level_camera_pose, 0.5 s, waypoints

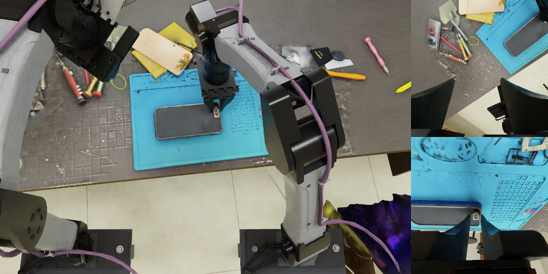R 61 817 323, -1 100 -2, 99 1 16, 20. L -174 628 338, 20 91 35, 81 5 -59, 86. Camera 852, 4 96 29, 100 -5 0
R515704331499600498599501516020 L457657334520591535581505441086

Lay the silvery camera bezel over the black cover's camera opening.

R515691332498600501599502516020 L457657334520591535581505441087
